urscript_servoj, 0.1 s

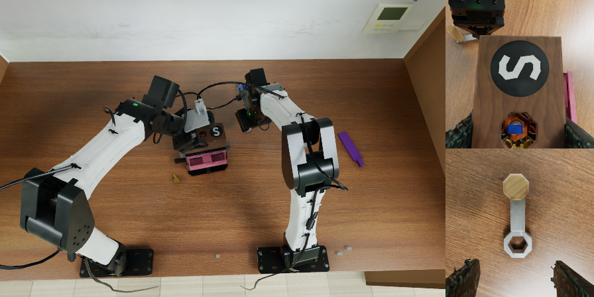R joints 11 119 86 -42 -3 -9, 438 -150 55, 24 10 -97, 36 -93 0, 56. L joints -25 96 75 -42 31 47, 325 5 178, 14 -64 -76, -98 -19 -2, 57. Camera -46 -36 878, 43 -2 -90, -2 -100 2
servoj([0.1930, 2.0744, 1.5078, -0.7388, -0.0496, -0.1524]) # right
rq_move(103) # right
servoj([-0.4381, 1.6684, 1.3130, -0.7385, 0.5475, 0.8278]) # left
rq_move(101) # left

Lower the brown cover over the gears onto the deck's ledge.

rq_move(101) # right
servoj([-0.4385, 1.6844, 1.3088, -0.7289, 0.5499, 0.8262]) # left
rq_move(210) # left
